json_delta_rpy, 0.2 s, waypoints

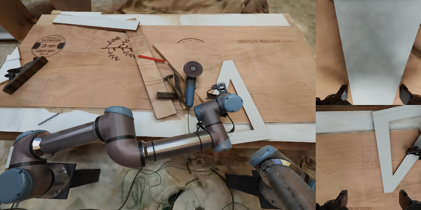R 367 -612 406, 46 -1 -89, 3 100 0, 87. L 485 -352 21, 53 -22 -82, 39 92 0, 88. Camera 82 1 754, 43 4 -90, 3 -100 -3

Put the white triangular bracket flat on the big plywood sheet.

{"left": {"position": {"x": -3.2, "y": 1.6, "z": 4.7}, "rotation": {"roll": 0.1, "pitch": 0.1, "yaw": 0.0}}}
